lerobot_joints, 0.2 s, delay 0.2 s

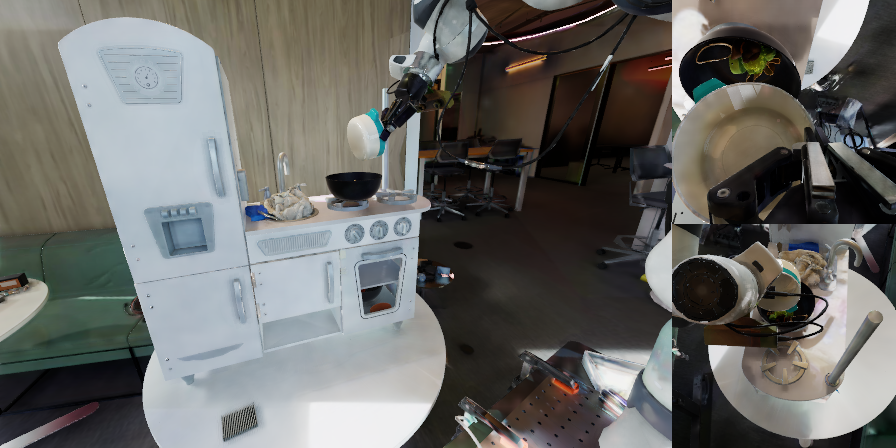R joints -15 7 3 -88 36 90 -96, 599 35 206, 5 59 -80, -99 13 3, 6. Camera 3 511 220, 83 -45 -32, -48 -87 -4
{"j1.pos": -14.8, "j2.pos": 6.5, "j3.pos": 3.2, "j4.pos": -87.8, "j5.pos": 35.7, "j6.pos": 90.4, "j7.pos": -96.4, "grip.pos": 7}

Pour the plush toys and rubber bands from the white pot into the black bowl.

{"j1.pos": -11.0, "j2.pos": 6.6, "j3.pos": 3.6, "j4.pos": -83.1, "j5.pos": 13.8, "j6.pos": 91.8, "j7.pos": -85.5, "grip.pos": 0}
